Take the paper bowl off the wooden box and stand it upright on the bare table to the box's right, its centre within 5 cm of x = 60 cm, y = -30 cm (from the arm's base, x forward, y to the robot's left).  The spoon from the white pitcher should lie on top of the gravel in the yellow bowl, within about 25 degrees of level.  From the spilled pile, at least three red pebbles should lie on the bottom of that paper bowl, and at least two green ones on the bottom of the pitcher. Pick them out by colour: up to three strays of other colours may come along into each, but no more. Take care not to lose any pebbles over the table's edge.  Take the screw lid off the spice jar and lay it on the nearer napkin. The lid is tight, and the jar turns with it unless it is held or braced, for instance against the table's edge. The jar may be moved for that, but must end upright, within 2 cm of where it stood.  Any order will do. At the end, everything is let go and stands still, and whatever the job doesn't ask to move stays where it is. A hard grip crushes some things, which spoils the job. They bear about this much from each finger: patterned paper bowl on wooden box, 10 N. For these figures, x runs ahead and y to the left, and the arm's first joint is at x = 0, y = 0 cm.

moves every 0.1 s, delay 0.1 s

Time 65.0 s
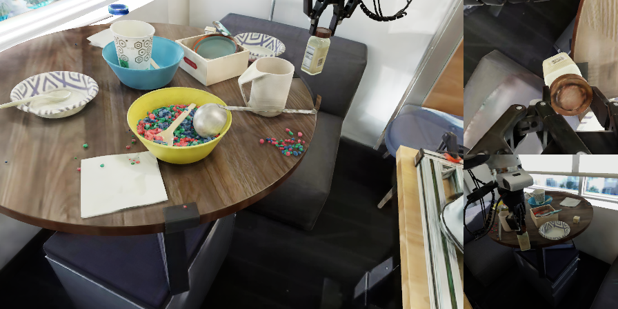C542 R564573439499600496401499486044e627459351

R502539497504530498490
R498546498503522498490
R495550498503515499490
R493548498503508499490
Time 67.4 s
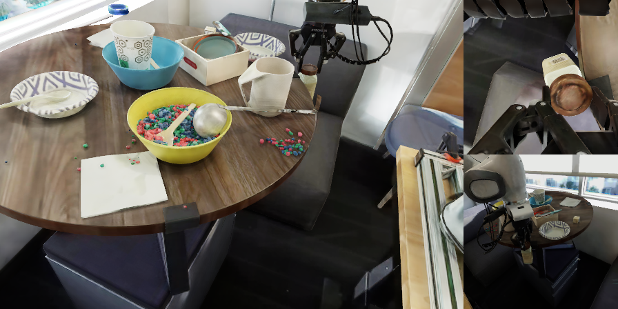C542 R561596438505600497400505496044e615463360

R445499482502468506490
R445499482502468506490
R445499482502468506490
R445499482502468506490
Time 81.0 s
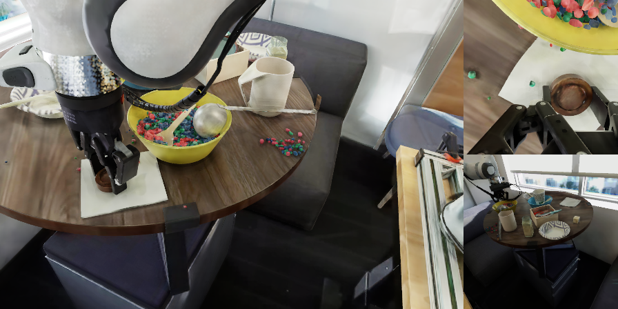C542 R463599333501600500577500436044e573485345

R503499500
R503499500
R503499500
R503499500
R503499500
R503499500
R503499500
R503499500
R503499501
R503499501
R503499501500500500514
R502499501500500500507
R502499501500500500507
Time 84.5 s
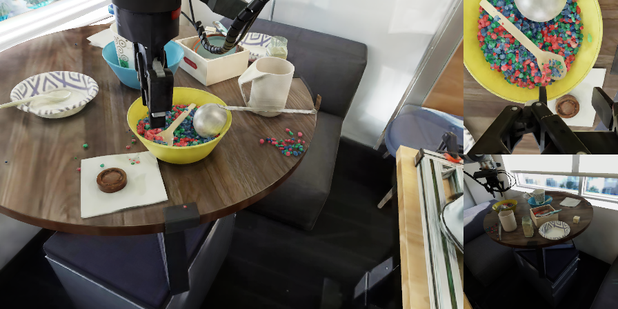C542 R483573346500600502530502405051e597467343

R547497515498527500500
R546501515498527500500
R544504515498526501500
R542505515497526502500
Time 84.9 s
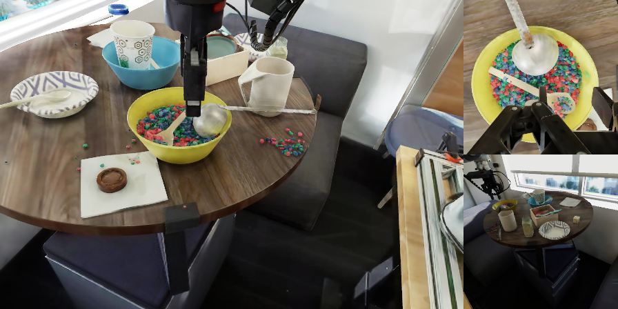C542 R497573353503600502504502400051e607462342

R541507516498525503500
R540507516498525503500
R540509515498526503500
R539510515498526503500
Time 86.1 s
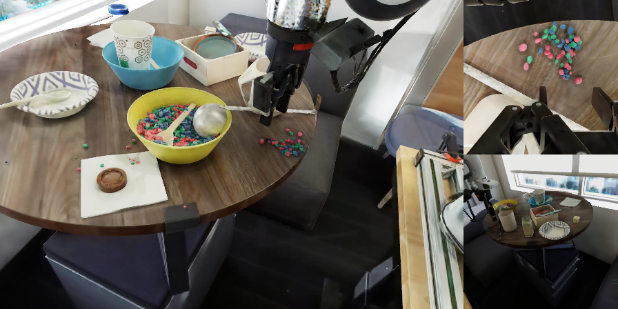C542 R531589370502600500435502424051e625458341

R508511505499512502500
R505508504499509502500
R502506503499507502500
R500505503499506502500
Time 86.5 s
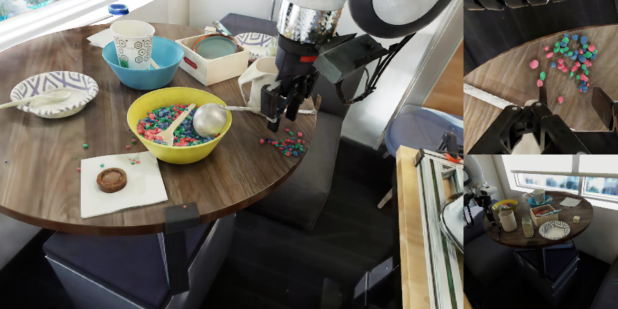C542 R535593371502600500428502431051e626458341

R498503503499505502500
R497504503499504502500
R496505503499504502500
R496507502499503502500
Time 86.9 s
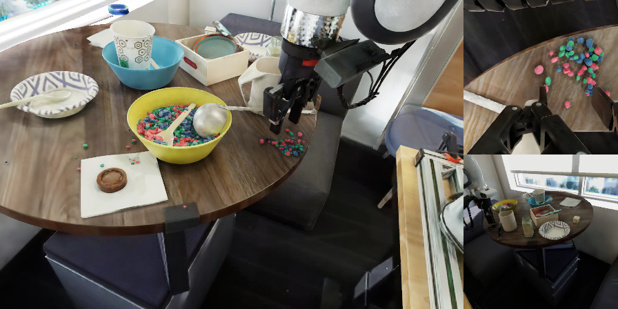C542 R536594372502600500426501433051e626458341

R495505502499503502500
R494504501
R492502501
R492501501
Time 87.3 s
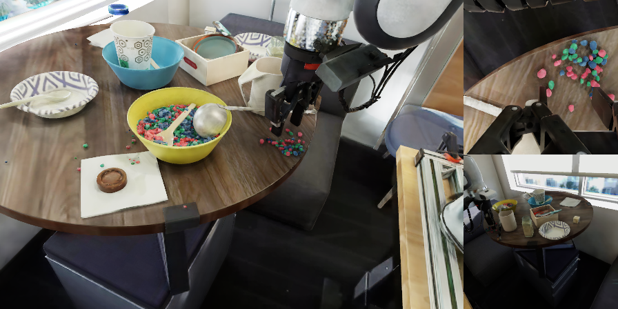C542 R537595372501600500425501434051e626458341

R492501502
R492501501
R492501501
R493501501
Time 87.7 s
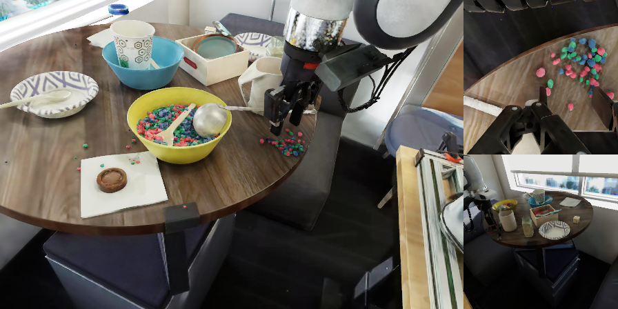C542 R536595372500600500424500435051e625458341

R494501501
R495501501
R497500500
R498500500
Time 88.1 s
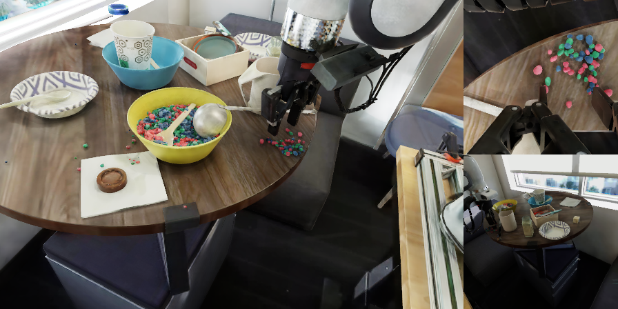C542 R535596372500600499423499436051e624458341

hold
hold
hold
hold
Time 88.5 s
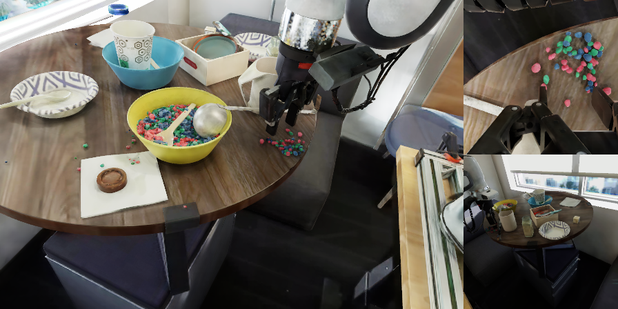C542 R535596372500600499424499435051e624458342

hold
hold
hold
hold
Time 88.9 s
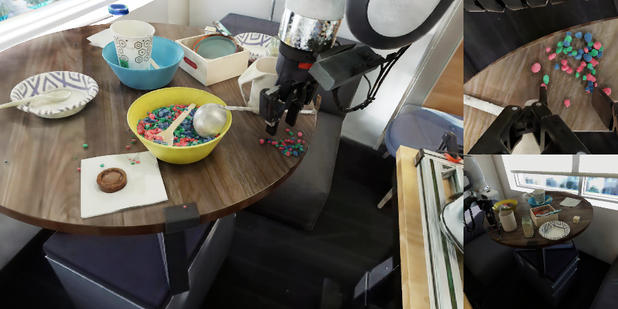C542 R535596372500600499424499435051e624458342

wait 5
R502499500500500499466
R503499500500500499466
R503501500500500499468
R502502500500500500478
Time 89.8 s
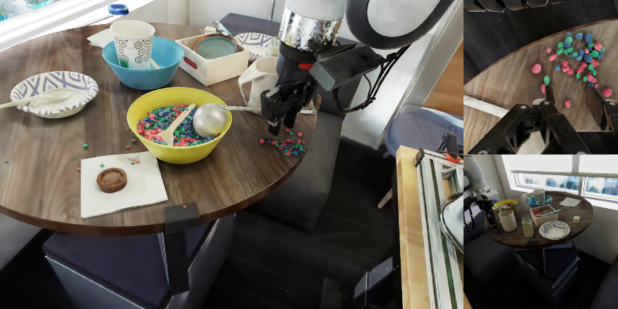C542 R535596372500600499424500435028e624458342

R501503500501500500488
R501504500
R501506500
R502507501
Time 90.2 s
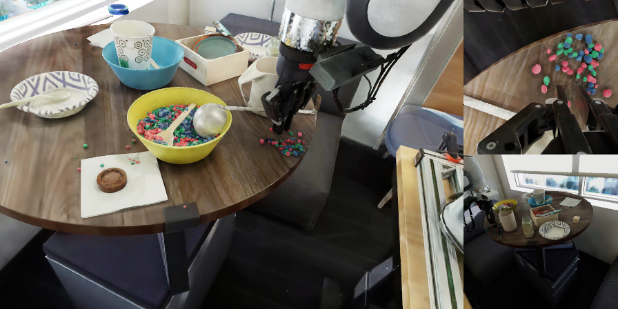C542 R535596372500600499424500435016e623458342

R502508501
R501509501
R502508500
R503507498
R504506497
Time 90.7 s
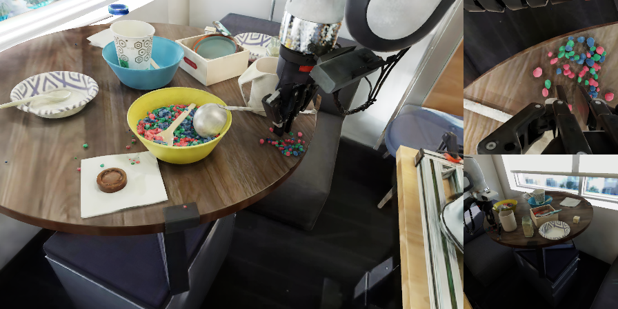C542 R536597372501600499424500435016e623458342

R504505496
R504504496
R504503496
R503502496
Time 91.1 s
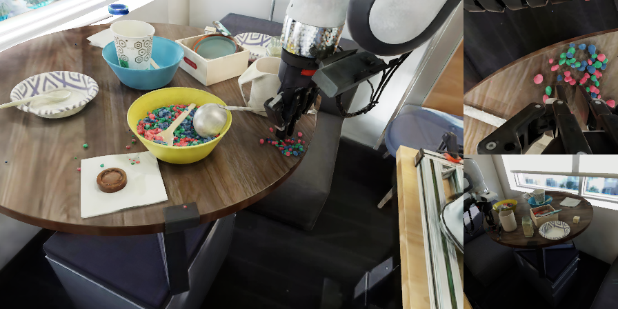C542 R537598371502600499425501434016e623458342

R503501496
R504501495
R504501495
R504501496
R504501497
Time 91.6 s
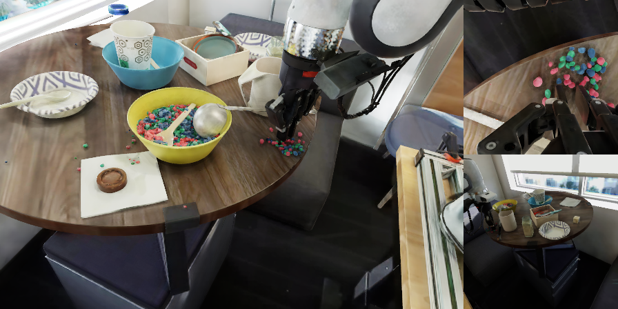C542 R537598370502600499425501434016e623458341

R503501497
R503501497
R503501497
R503501497
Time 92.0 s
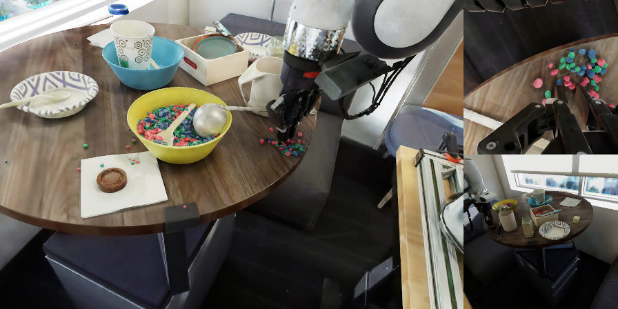C542 R538598370501600499425500434016e624458341

R502501497
R502501498
hold
hold
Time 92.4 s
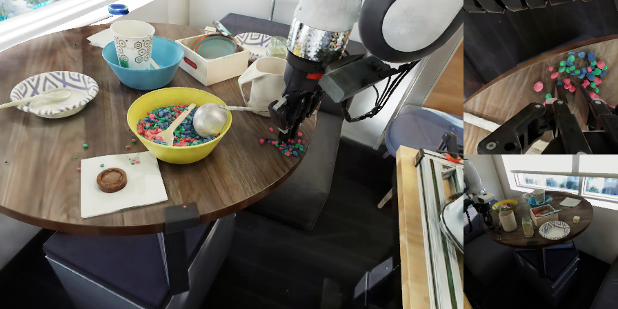C542 R538598369500600500424500435016e625458341

hold
hold
R499502501
R499503501
R499503501
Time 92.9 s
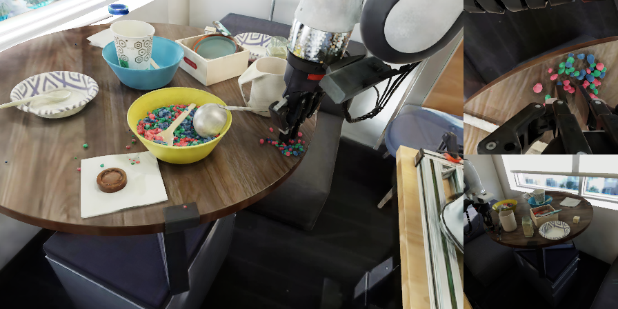C542 R538598369500600500424500435016e625458340

R499503501
R499503501
R499503501
R499503501
R499503501
R499503501
R499503501
R500503500
R501502499
R501501498
R502500497
R502500497
R502500497
R502500497
R502500497
R502500497
R502500497
R502500497
R502500497
R502500497499499500484
R502500497499499500484
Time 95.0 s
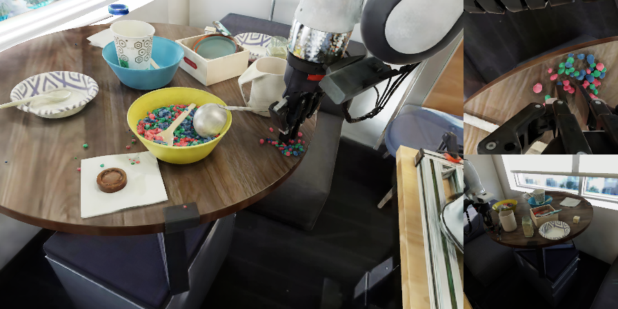C542 R538598369500600500424500435014e625458340

R502501497499500499486
R502500498
R502500499
R502500499
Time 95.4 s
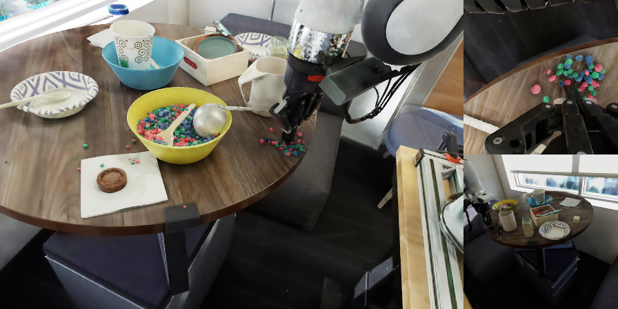C542 R538598368500600500424500435000e625458340

R502500499
R502500499
R502500499
R502500499
R502500499
R502500499
R502500500
R502500500
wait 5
R501497500
R501494500
R501490502500502500500
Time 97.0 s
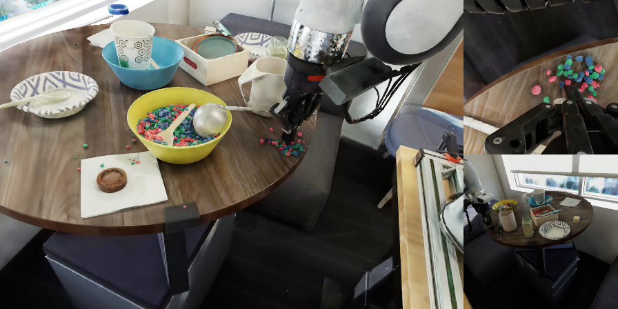C542 R538598368500600500424500435000e625458340

R500487504500504500500
R499486510500509500500
R498485515501513501500
R495485515501511502500
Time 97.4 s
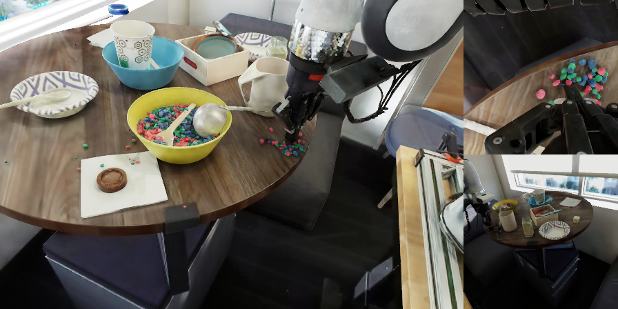C542 R540598369503600499420501440000e626458340

R494485517501512502500
R493486518501512502500
R493486518502512502500
R492487518502511502500
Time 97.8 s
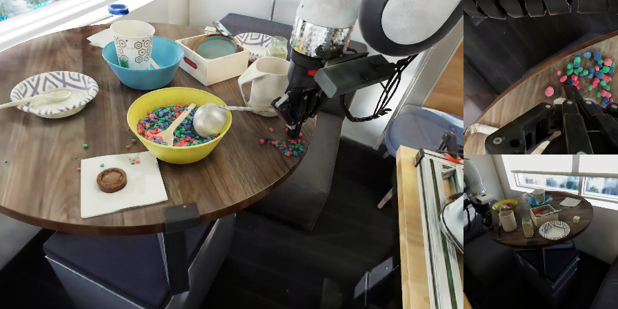C542 R541598371503600498414501450000e626458341

R492487515502508502500
R492488516502508502500
R492488517502509502500
R492488516502508502500
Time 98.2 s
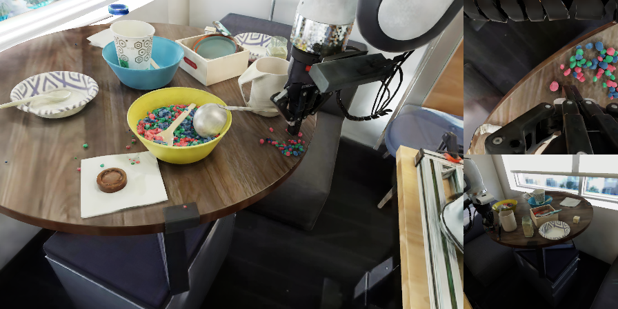C542 R541597373502600498410501457000e626458341

R492488514502505502500
R491489512502503502500
R491489510
R491489510
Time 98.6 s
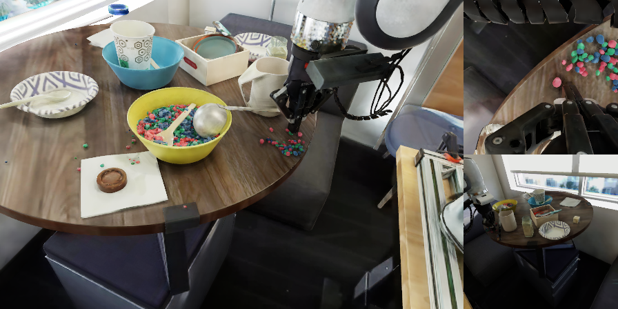C542 R542597374502600498408501461000e626458341

R491489510
R493490509
R496493505
R498496502
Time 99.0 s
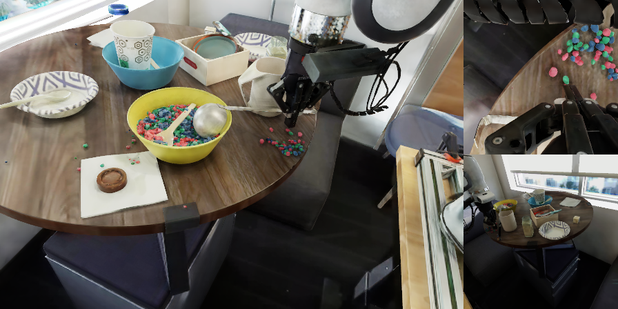C542 R539595377500600499407500462000e626458341

hold
hold
hold
hold
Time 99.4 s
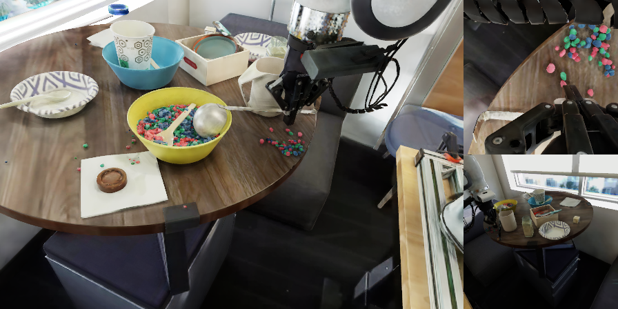C542 R539594377500600500408500462000e626458341

hold
hold
hold
hold
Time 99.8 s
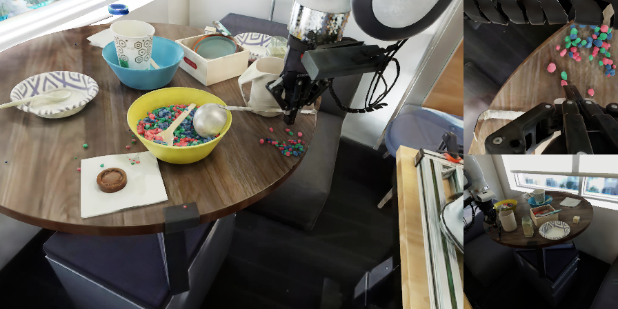C542 R539594377501600500408500462000e627458341

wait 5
R502503500500500500515
R502505501500500500515
R502506501500500500513
R500507501
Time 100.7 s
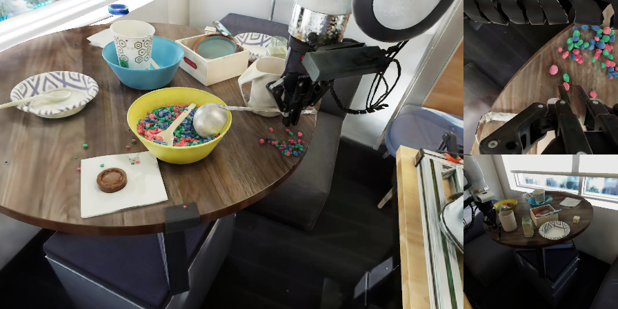C542 R540595377501600500408501462015e627458341

R499507501
R497507502
R496508502
R495509502
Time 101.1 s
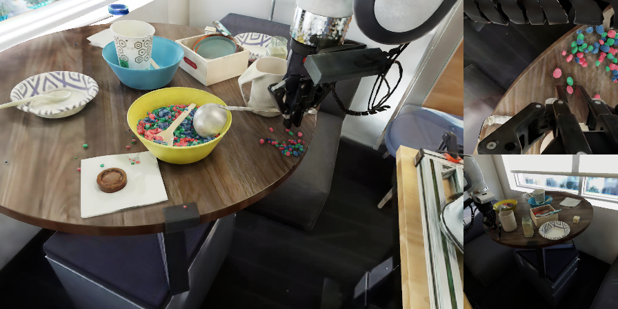C542 R541596377502600500408502462015e626458341

R495510502
R494510503
R494510503
R494509503
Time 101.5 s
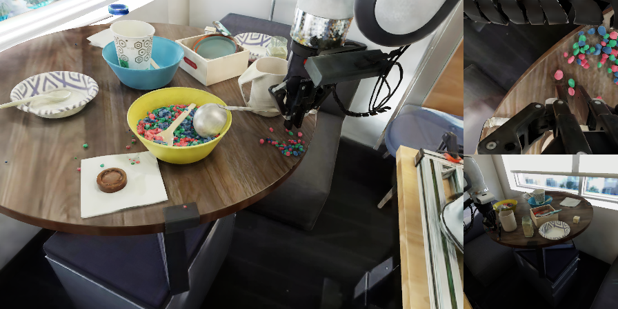C542 R541596376502600500408502462015e626458341

R494509503
R493508503
R493507503
R495507502
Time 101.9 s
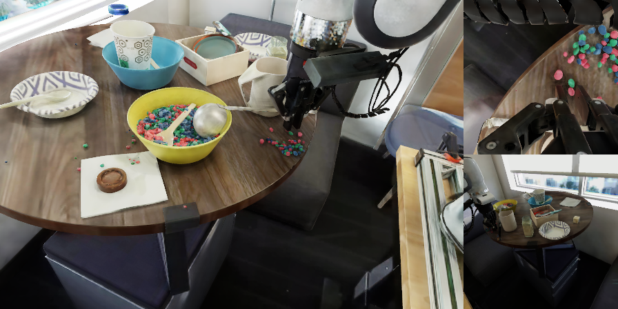C542 R541597377501600500408501462015e625458341

R496505502
R497502501
R498500501
R498498501
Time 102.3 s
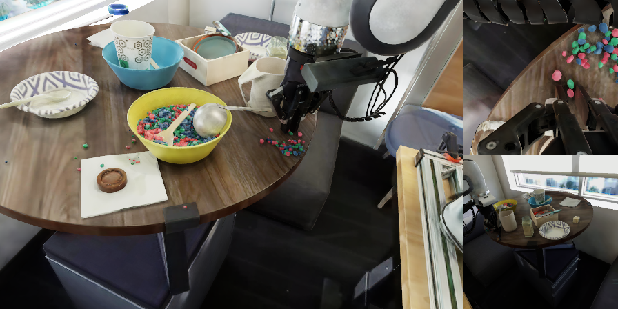C542 R540599377501600500408501462015e624458342

R498498501
R498498501
hold
hold
hold
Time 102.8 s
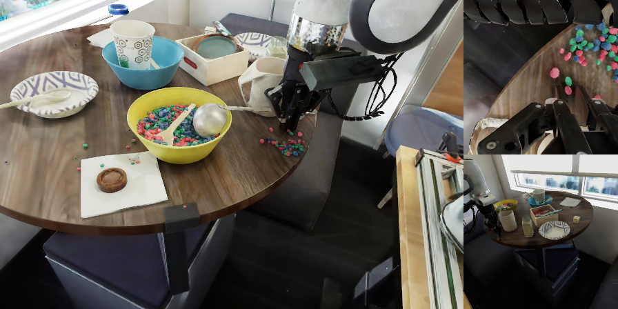C542 R539598377500600500408500462015e624458342

R501501500
R501502500
R501501500
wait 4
R501500500500500500485
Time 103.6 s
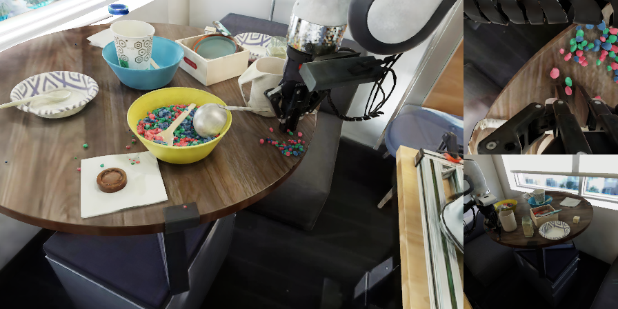C542 R539599377500600500408500462015e623458342

R501500500500500500485
R501500500500500500487
R501500500500500500495
R501500500500500500495
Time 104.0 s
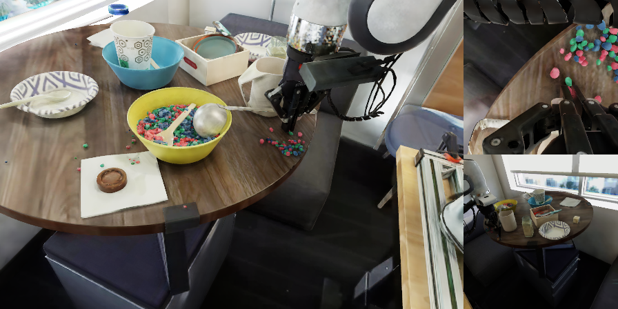C542 R540599377501600500408500462005e624458342

R501500500500500500495
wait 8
R501493499500499500495
R501486499500498500495
R501471499500495500495
R500457499500493500495
R500447500500490501495
R500442500499488501495
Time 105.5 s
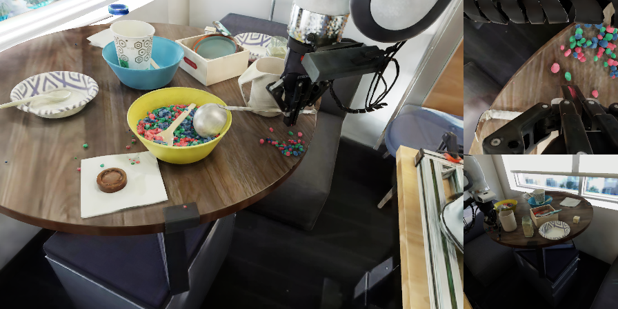C542 R539592378502600500409502459005e628458340

R500443502499486502495
R499446504499485502495
R498452511499485501495
R496458517498484501495
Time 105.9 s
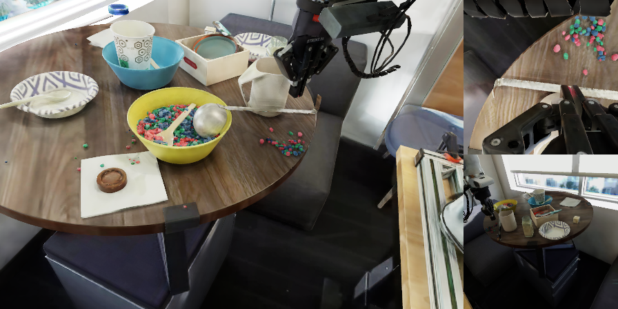C542 R540576381501600501414501449005e637458337

R495467527498484500495
R493475534498484500495
R492483539499485500495
R489489542499485500495
